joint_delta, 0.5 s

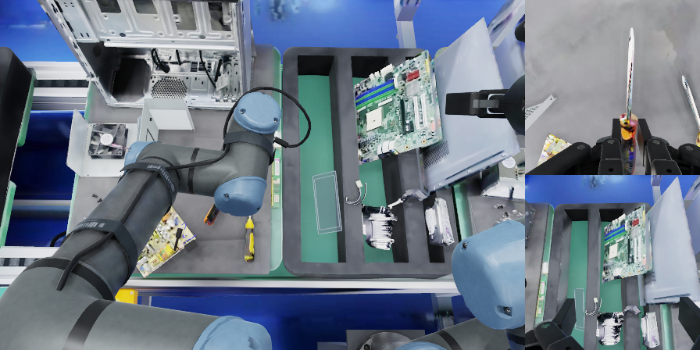R joints -73 -54 -111 -77 83 15, 373 -288 435, 48 1 -88, 0 -100 -2, 88. L joints -98 -97 -128 -55 104 15, 365 106 51, -14 26 -96, -44 -88 -17, 17. Camera 73 22 985, 34 0 -94, 0 -100 0

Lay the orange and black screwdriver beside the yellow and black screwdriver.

L592527478356369351484
